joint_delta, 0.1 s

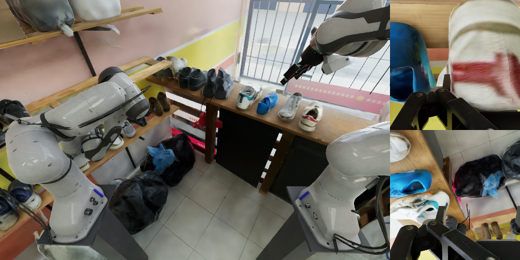R joints 20 -45 -14 -157 3 135 -29, 395 -394 344, 32 25 -91, -58 82 3, 89. L joints -46 76 45 -139 -154 151 69, 312 754 -112, 23 46 -86, -83 55 7, 74. Camera -331 -22 720, 74 5 -67, 3 -100 -4

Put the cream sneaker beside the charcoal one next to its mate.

R585595455553533517396500 L432461531445480522480473
